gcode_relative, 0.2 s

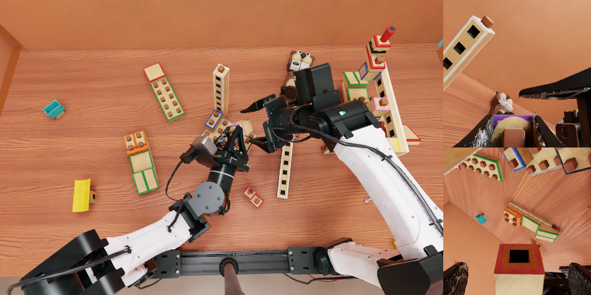R 318 -42 231, 23 70 -68, -79 -28 -55, 69. L 300 0 239, 95 -29 7, -25 -67 70, 30. Camera 60 34 796, 34 -1 -94, -3 -100 0

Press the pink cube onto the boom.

T1 G91 G1 X2.2 Y5.1 Z-3.0 A0.0 B-0.2 C-0.1 S69.2
T2 G91 G1 X0.0 Y0.0 Z0.0 A0.0 B0.0 C0.0 S0.0
